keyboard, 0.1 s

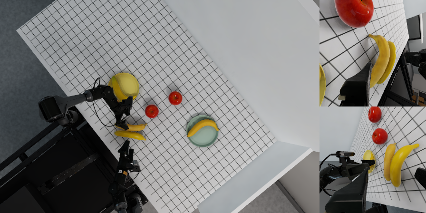R -159 1223 -160, 22 48 85, 10 85 -51, 98. L -175 1255 -27, 42 64 -65, 2 -72 -69, 99. Camera 1368, 0 100 4, 100 0 0

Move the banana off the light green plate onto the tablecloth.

L> a5 f1 w3 i3 e3
